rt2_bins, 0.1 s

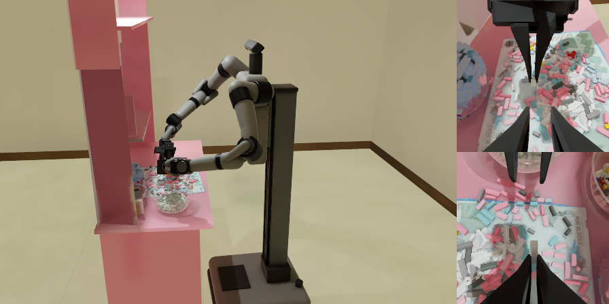R 455 -47 106, 4 66 -75, 99 6 10, 5. L 442 30 133, 5 -92 -38, -100 -3 -8, 20. Base. Camera 442 1812 850, -15 -93 -34, -99 16 0

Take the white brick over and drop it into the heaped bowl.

0 127 129 129 130 129 127 255 128 126 127 128 128 127 196 128 128 128
